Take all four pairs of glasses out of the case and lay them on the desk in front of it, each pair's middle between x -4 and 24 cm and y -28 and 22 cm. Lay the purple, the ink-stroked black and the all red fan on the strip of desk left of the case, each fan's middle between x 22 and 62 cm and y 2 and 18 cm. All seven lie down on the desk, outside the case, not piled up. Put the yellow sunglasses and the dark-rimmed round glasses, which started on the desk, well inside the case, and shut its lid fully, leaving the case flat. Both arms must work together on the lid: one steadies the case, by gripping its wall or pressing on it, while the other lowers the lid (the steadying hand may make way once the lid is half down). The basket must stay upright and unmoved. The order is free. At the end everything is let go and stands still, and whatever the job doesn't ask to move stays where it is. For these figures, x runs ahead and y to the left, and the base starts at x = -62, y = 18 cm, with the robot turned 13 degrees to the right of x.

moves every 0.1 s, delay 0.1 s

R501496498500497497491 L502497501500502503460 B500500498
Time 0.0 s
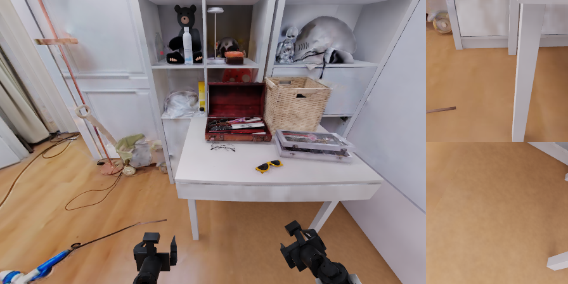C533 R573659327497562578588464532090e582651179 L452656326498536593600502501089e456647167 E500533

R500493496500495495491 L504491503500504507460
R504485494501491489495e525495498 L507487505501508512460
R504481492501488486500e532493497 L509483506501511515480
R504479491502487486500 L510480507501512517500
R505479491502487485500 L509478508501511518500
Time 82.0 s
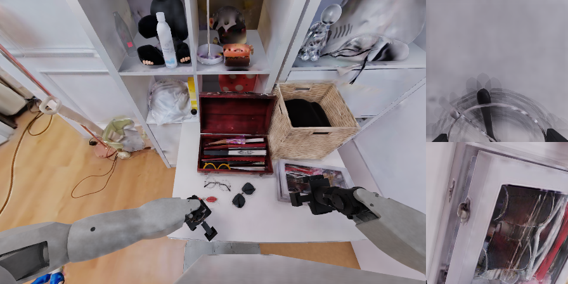C557 R585660296502594534487467593080e654599195 L478700279499600500424499436052e380616243 E500558

L500499500500500500492
L500499500500500500492
L500499500500500500495
L500499500500500500506
L501499496
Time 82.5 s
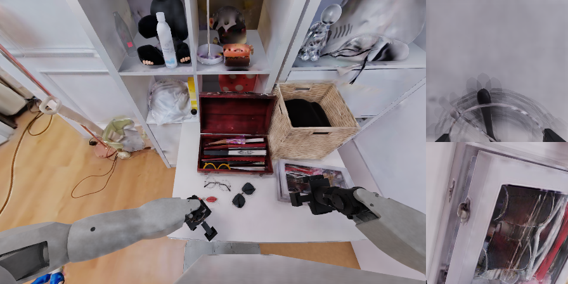C557 R585660296502594534487467593080e654599195 L478700279499600500424499436051e380616243 E500558

L502499492
L502500489
L503499488
L502499490
L502500492
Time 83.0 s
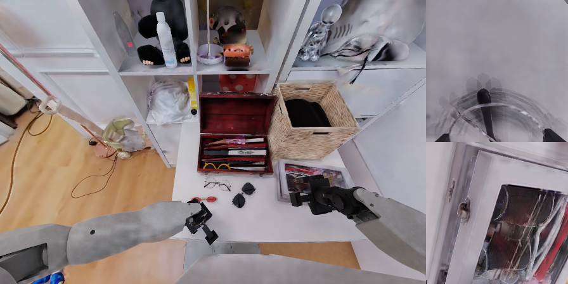C557 R585660296502594534487467593080e654599195 L479700275499600500423499436051e380617242 E500558

L502500492
L502500492
L502499491
L501499494
L500500497
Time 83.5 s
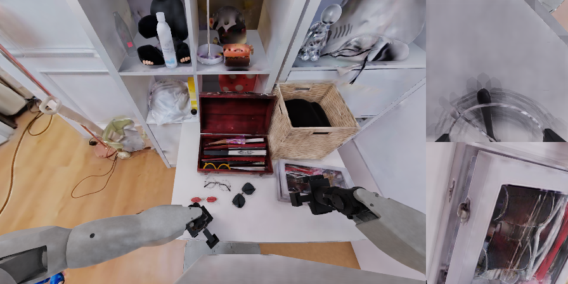C557 R585660296502594534487467593080e654599195 L479700273499600500423499436051e380617241 E500558

hold
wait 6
L500499499498500500500
L500499499496500500500
L500498499492500500500
L500499502489500501500
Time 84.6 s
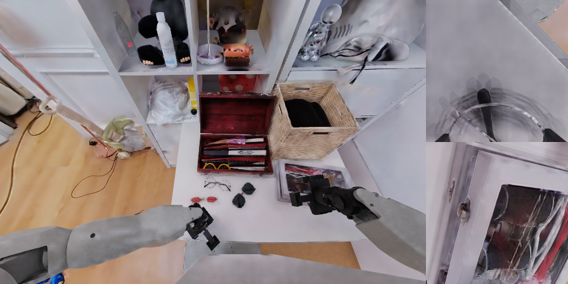C557 R585660296502594534487467593080e654599195 L480700270499600494423495436051e381617242 E500558

L499500503491500501500
L500499505495500500500
L502499503498499500500
L504500500499497500500
L505500499500497500500
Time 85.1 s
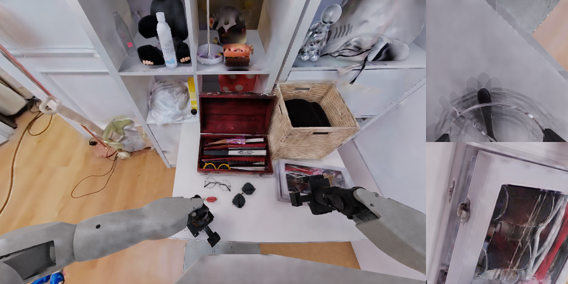C557 R585660296502594534487467593080e654599195 L480700270498599484424488436051e383619244 E500558

L506499498500497500500
L506499498
L507499497500497500500
L507499497500497500500
L507499497500497499500
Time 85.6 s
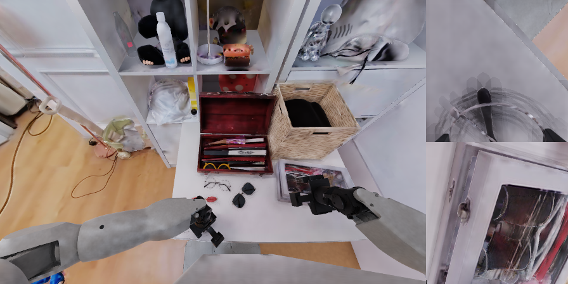C557 R585660296502594534487467593080e654599195 L483700269499599484428488432051e384620244 E500558

L507499497
L506499497500497500500
L506499498
L507499497500498500500
L506499498500497500500
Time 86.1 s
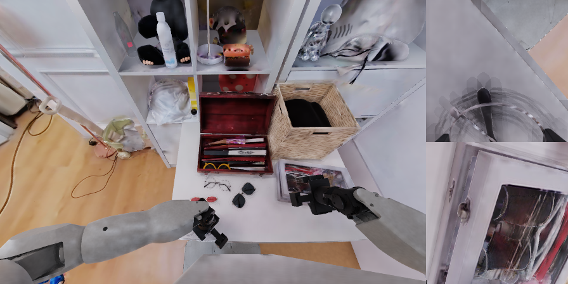C557 R585660296502594534487467593080e654599195 L486700267500599484430489429051e386622243 E500558

L504499499
hold
hold
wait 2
L506499501
L513499500
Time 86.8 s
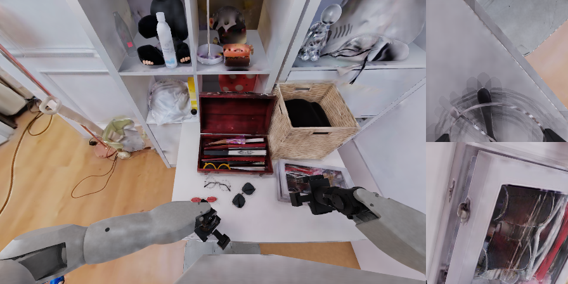C557 R585660296502594534487467593080e654599195 L488700267500599484432488428051e388624243 E500558

L526498501
L533498500
L537498501
L536498504
L534498508502501500500
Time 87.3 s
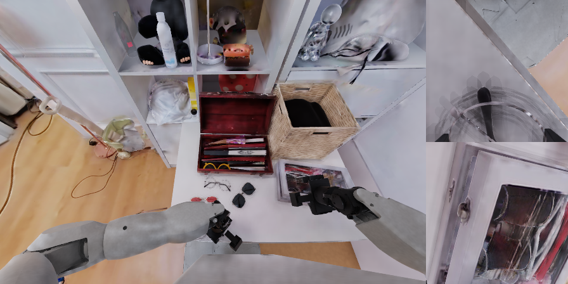C557 R585660296502594534487467593080e654599195 L502700265500598483432487428051e398630247 E500558

L532498510503501500500
L522498508
L517498507
L515498507501501500500e513499515
L514499508e513498517
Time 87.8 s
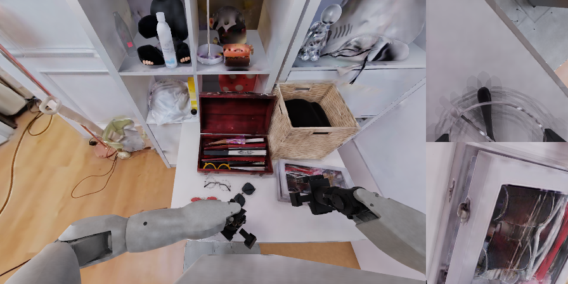C557 R585660296502594534487467593080e654599195 L512700268499599485431488428051e408634252 E500558

L514498510
L510498508502500500500
L508498504
L507498504
L507498505
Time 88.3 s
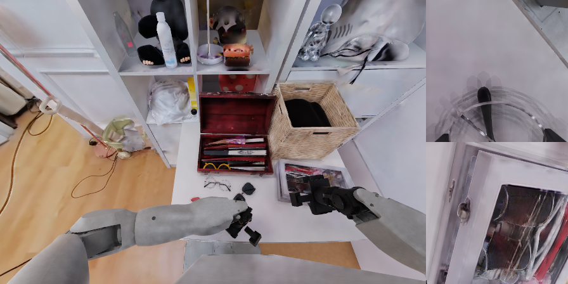C557 R585660296502594534487467593080e654599195 L517700270499599486431490428051e412635256 E500558

L507498505
L507498505501501500500
L504498504
L502498502
L500498502e500496506
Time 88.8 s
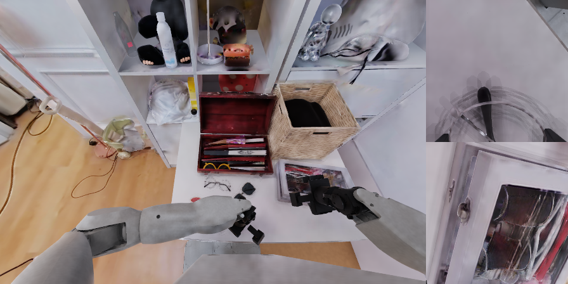C557 R585660296502594534487467593080e654599195 L520700271499599487431490429051e415635257 E500558

L500499502e500496506
L500498503
L500498502
hold
hold
hold
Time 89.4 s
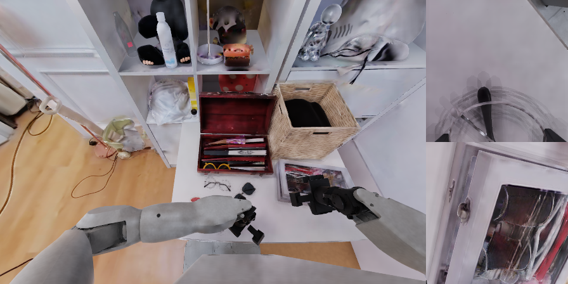C557 R585660296502594534487467593080e654599195 L520700271499599487430490429051e414635258 E500558

hold
hold
hold
L500499500500500500514
L500499500500500500513
L500499500500500500508
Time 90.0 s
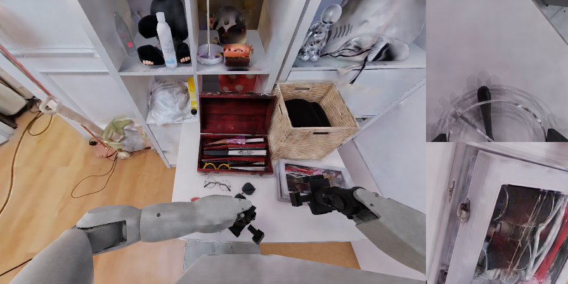C557 R585660296502594534487467593080e654599195 L520700271499599487430490429062e414634258 E500558

hold
hold
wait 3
L500493500501500500500
L500486500503500500500
L500470502506500500500
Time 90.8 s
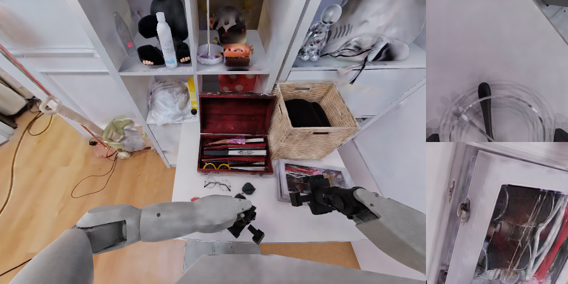C557 R585660296502594534487467593080e654599195 L520698271499599489431491428063e414633260 E500558

L500456504509500499500
L503456522510496498495
L505462539510492498495
L505478546508490499492
L506487541506491499492
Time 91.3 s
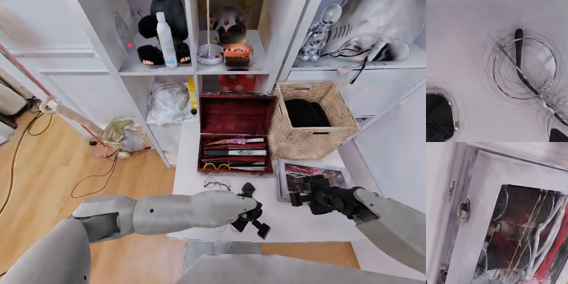C557 R585660296502594534487467593080e654599195 L521681283501600504438504422055e414630266 E500558

L506494536504491499492
L504497521502495499492
L504496522502495499493
L505495529502492499500e510504499
L507494537503491499500e513506499
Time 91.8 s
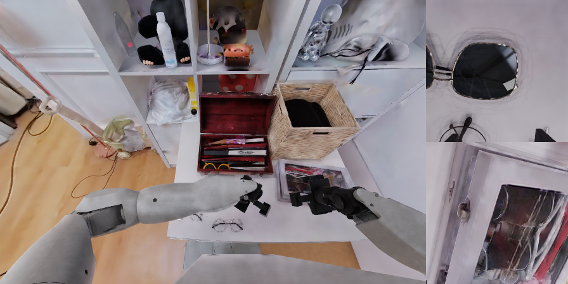C557 R585660296502594534487467593080e654599195 L523679298502600508448508415041e417629270 E500558

L505496523503494499500
L505499516501495499500
L505498524501493499500
L506495536502491499500
L505495524502494499500e513504499
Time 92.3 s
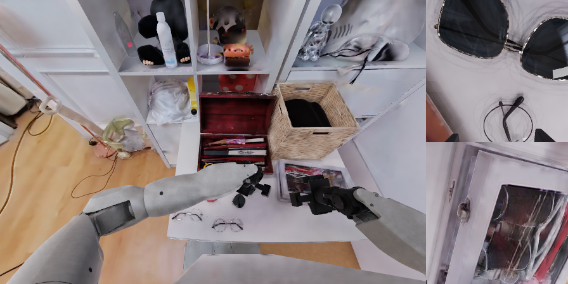C557 R585660296502594534487467593080e654599195 L525677313502599513460513409041e422630271 E500558

L505495523501495499500e514505499
L506497526500493499500
L507499531498492500500
L505497521499495500500
L505494524499494499500e517502503
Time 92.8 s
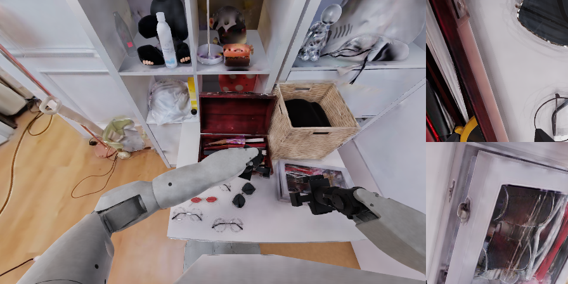C557 R585660296502594534487467593080e654599195 L527676326501599514471514405041e429631273 E500558

L507494530498492499500e522502504
L507497537498491499500
L507500519498495500500
L506497520498495500500
L506494530498493499500
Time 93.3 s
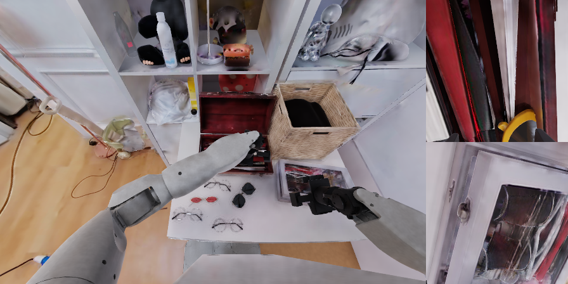C557 R585660296502594534487467593080e654599195 L530675338500599510482510402041e438631277 E500558

L506494539497491499500
L506494525499494500500
L506502518499496500500e521500502
L506509517498496499500e523503498
L505515516497495500500
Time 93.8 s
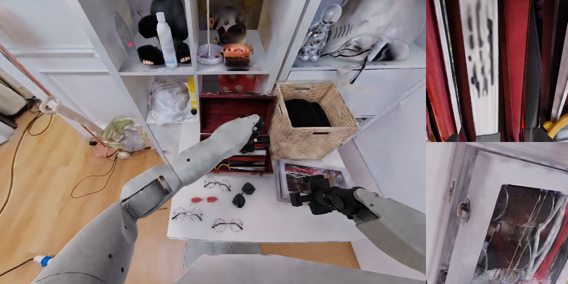C557 R585660296502594534487467593080e654599195 L531673354501600509496509400041e446628281 E500558

L504510506
L503509501
L502510499
L501511499e509508490
L500512497e509508488
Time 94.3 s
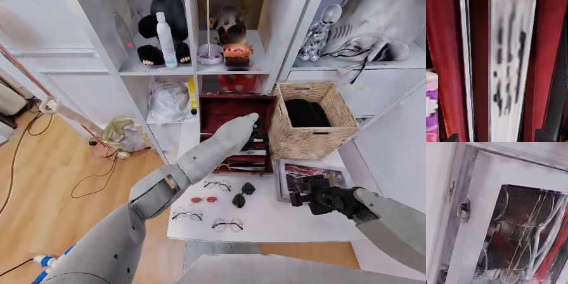C557 R585660296502594534487467593080e654599195 L532679357500600508498508400041e452630281 E500558

L502510496
L503509495
L501508498
L500508499
L500509498
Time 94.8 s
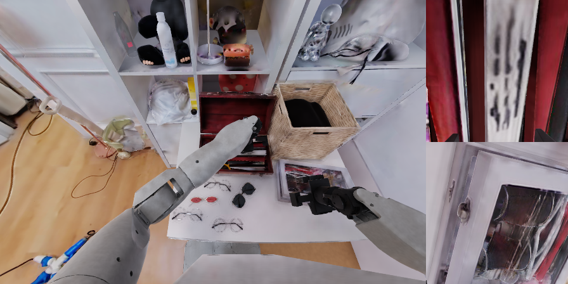C557 R585660296502594534487467593080e654599195 L532683357499600507498507400041e454632278 E500558

L501505498e507505492
L501502498e506504493
L502501496
L502502496
L501501497
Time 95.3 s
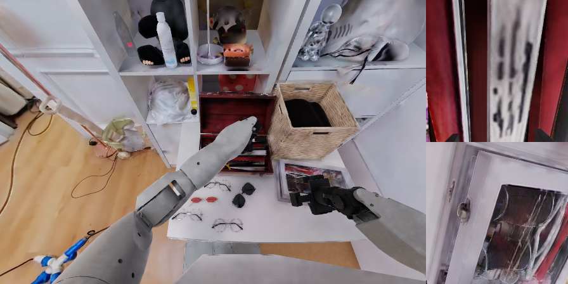C557 R585660296502594534487467593080e654599195 L532684357500600508498508400041e456633276 E500558

L501501497
L500501498
hold
hold
hold
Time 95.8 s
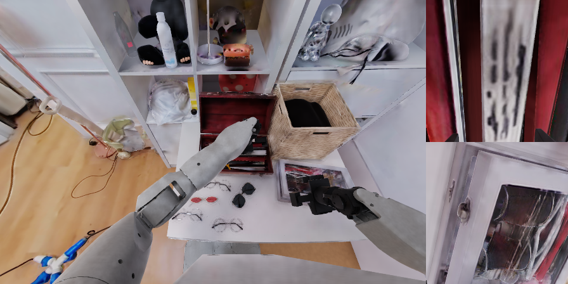C557 R585660296502594534487467593080e654599195 L532684356500600507497507400041e456633276 E500558

hold
L500502499500503500500
L500505498500505500500
L500509498500504500500
L499511499
L499510499
L501507499
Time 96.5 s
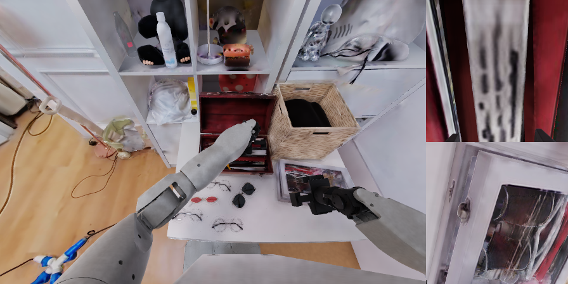C557 R585660296502594534487467593080e654599195 L532688356500600507492507401041e456634275 E500558

L501505500e508503493
L501506501e508504493
L502506499
L502505498
hold
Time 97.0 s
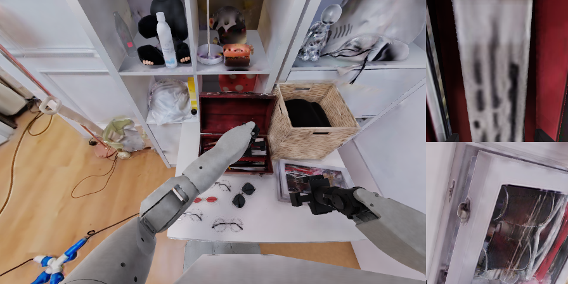C557 R585660296502594534487467593080e654599195 L532691356500600507492507401041e458635273 E500558

hold
L500499501500501500492
L500499501500501500492
L500499501500500500485
L500499501500500500485
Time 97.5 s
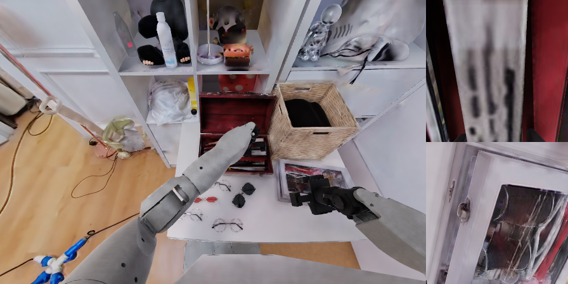C557 R585660296502594534487467593080e654599195 L532692356500600507492507401028e459635273 E500558

L500498500500500500485
L500499500500500500492
L500499500500500500492
L500499500500500500492
hold
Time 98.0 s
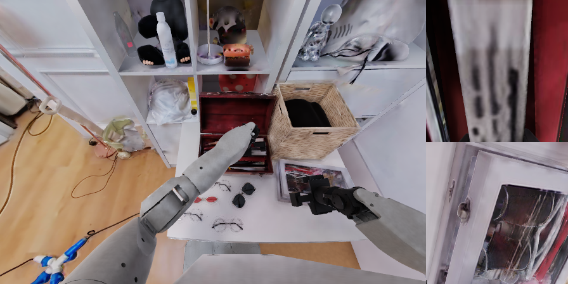C557 R585660296502594534487467593080e654599195 L532692356500600507492506401027e458635273 E500558

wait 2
L499493500
L498487500
L495477500
L491468503
L484466505502501500490
L480469505
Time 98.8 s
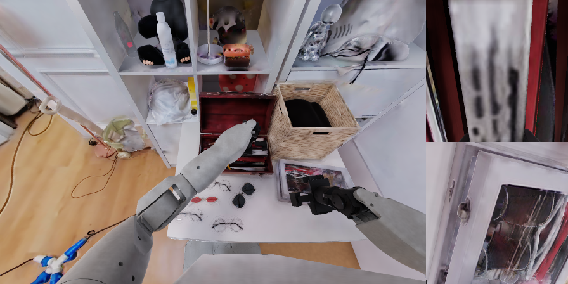C557 R585660296502594534487467593080e654599195 L531683353501600505490505401027e453634274 E500558

L470479504502507501490
L463486505502513501490
L472493504501509501490
L470496506501509502490
L469496504501515502490
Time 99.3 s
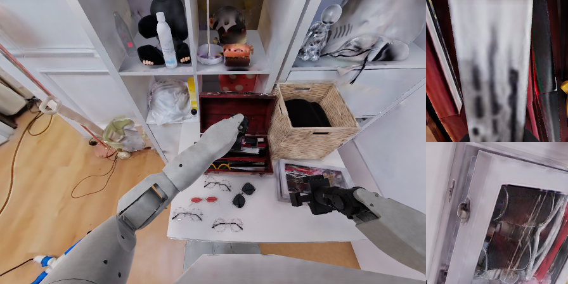C557 R585660296502594534487467593080e654599195 L517678355500600506475505403027e440632275 E500558

L477495503501511501490e469486509
L470496507501510501490e464483510
L462493511502514502490
L469491511503510502490
L469495507502510502490
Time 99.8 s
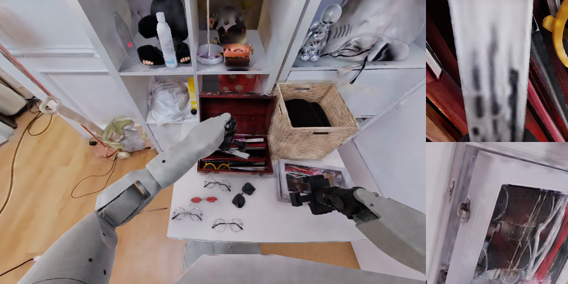C557 R585660296502594534487467593080e654599195 L503677356499600506453505412027e427628277 E500558

L469496504501515501490e466482504
L477495503501511500490e470481507
L465493509501510502490
L462491513502515502490
L475494507501511501490
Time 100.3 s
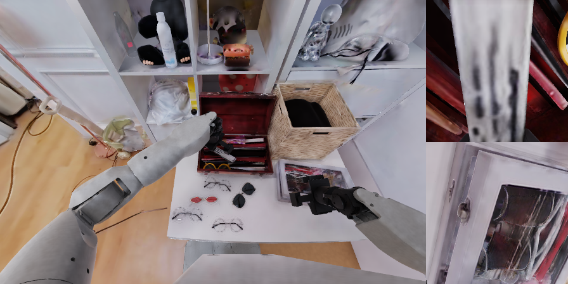C557 R585660296502594534487467593080e654599195 L491676357501600505433504426027e414621278 E500558

L476496506501510501490
L475497505501515501490e476481503
L474496506501519502490e474477505
L469493511502518503490
L473492515503517502490
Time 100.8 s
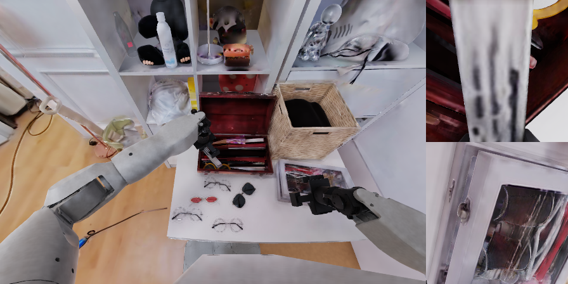C557 R585660296502594534487467593080e654599195 L480677358500600505415503447027e405615278 E500558

L478496512502518502490
L481500508501519502490
L483500509501518502490
L484498511501518502490
L483498511501518502490
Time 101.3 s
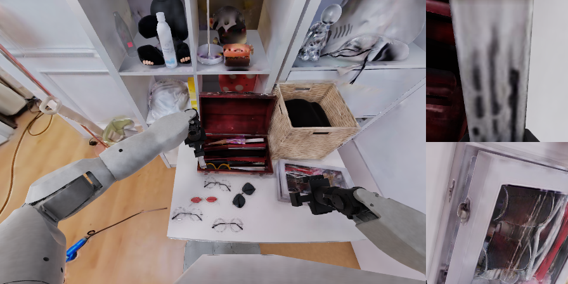C557 R585660296502594534487467593080e654599195 L473679360501600505402502479027e399610279 E500558

L483506512501517502490
L483514511501517502490
L489523506501510502490e499492505
L495524502501504501490e501493506
L497518505
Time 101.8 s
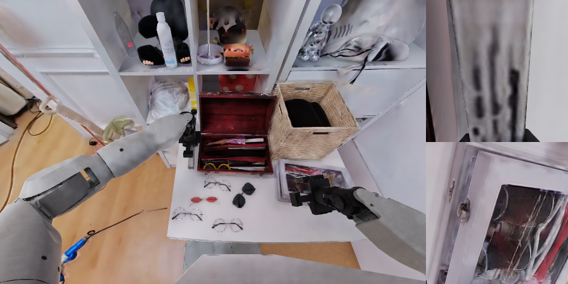C557 R585660296502594534487467593080e654599195 L467689362500600505400500503027e398608280 E500558

L497508509
L499507506
L501509503e502492508
L501509502e501490509
L500503504
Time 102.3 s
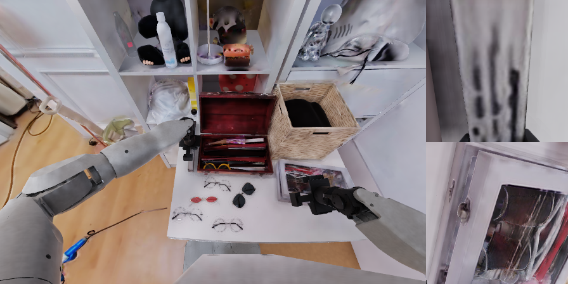C557 R585660296502594534487467593080e654599195 L466697361500600505400499504027e399607282 E500558

L500496510
L501499507
L501504504e502492507
L501504502e501490509
L500500505
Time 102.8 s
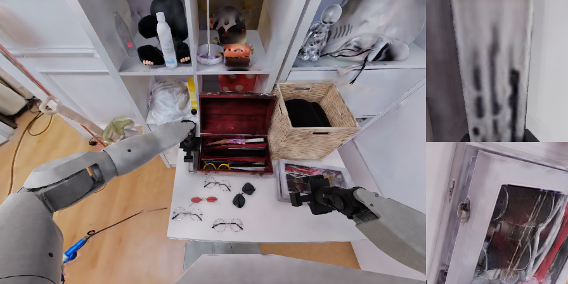C557 R585660296502594534487467593080e654599195 L466700362499600505400499503027e399605283 E500558

L501494508501500499514
L500495505501500500513
L501496503501500500510
L501497503
L500497503
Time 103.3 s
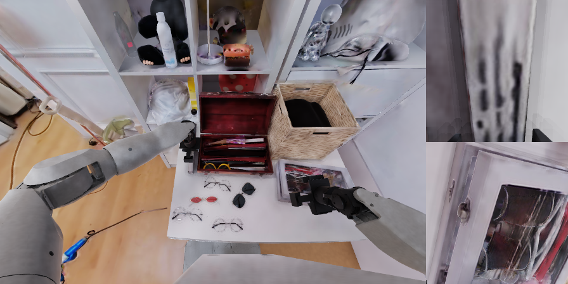C557 R585660296502594534487467593080e654599195 L466699363500600506400499503038e399604285 E500558

L501497502
L501497502
L500498501
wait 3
L500492500
L500485501
L504468500500498499500
L504455499500496499500
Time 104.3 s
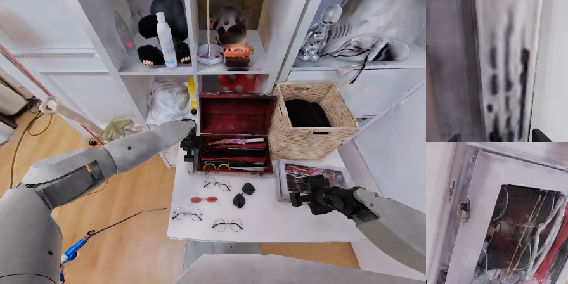C557 R585660296502594534487467593080e654599195 L467693364499600506400499502038e399602285 E500558

L513458497501490498495e490483505
L522467495502484498495e498490505
L528480491501482498500
L535489487501482496500
L536496485500482496500
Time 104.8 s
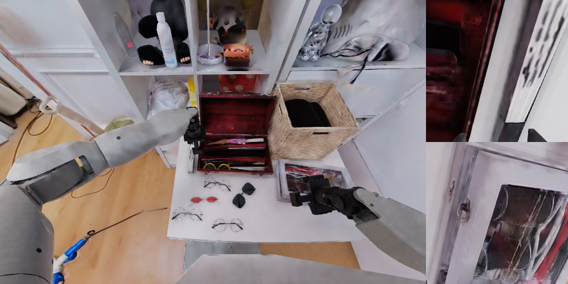C557 R585660296502594534487467593080e654599195 L477676364501599511404504473034e398599287 E500558

L533499484499482496500
L533499486500482496500
L534498487500482496500
L534500485500482497500
L534502485500482497500
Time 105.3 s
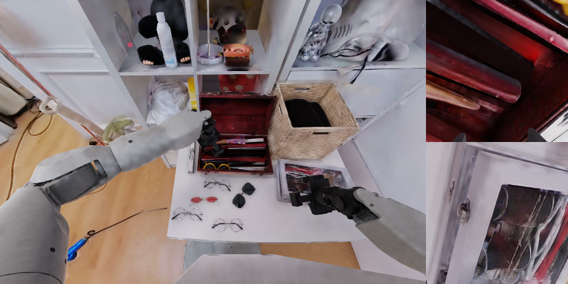C557 R585660296502594534487467593080e654599195 L492675359502599513419510442034e405605287 E500558

L535503485500483496500
L534503486500482496500
L533503486500482497500
L533503486500482497500e525520495
L534503486500482497500e526520495
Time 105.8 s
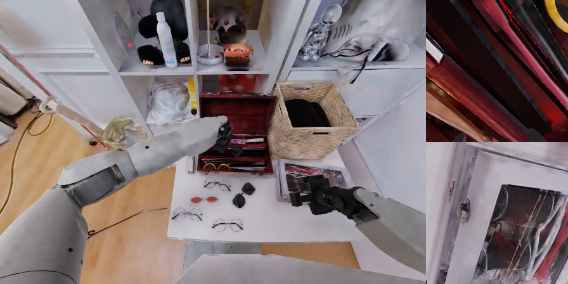C557 R585660296502594534487467593080e654599195 L507675355502599516444515418034e415613287 E500558

L535504485500482496500
L534504485500482497500
L533503486500482497500
L533502488501482497500
L533502488501482496500e534523486
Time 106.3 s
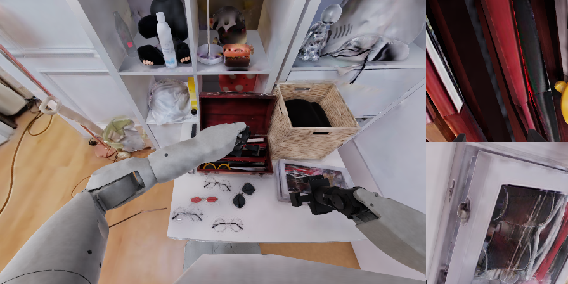C557 R585660296502594534487467593080e654599195 L523675350502598520476520405034e428622284 E500558

L531510489500484497500e544538468
L528519487499487497500
L521523484497490498500e545538457
L514525486496494498500e534528464
L509523490497499499500e524518474
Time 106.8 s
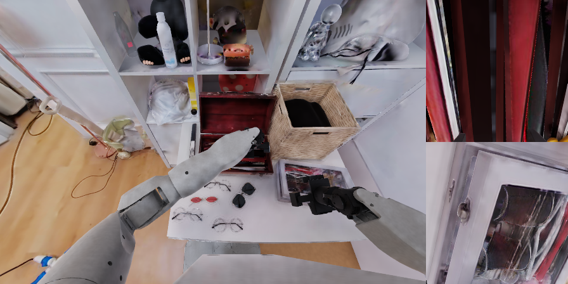C557 R585660296502594534487467593080e654599195 L532679348501598522498522402034e444634273 E500558

L505519493
L500513499
L500507501e513508486
L500507500e516509482
L505510494
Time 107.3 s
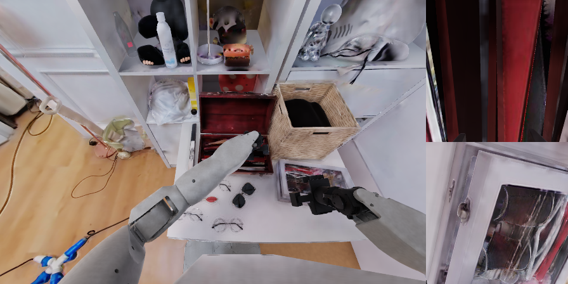C557 R585660296502594534487467593080e654599195 L531683351500597523498523403034e451639266 E500558

L507514489
L501511496e513506485
L500506499e515507484
L502505496
L507505491
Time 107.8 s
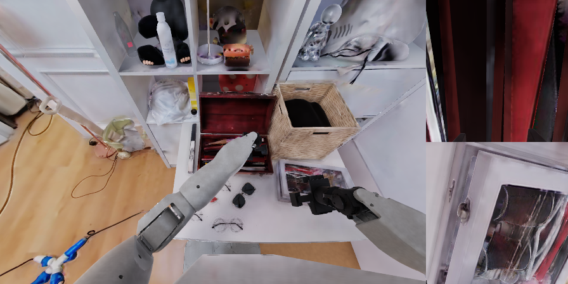C557 R585660296502594534487467593080e654599195 L532687350501598522497522402034e457642261 E500558

L503502495
L500501497
L500501498
L500501498
L500501498
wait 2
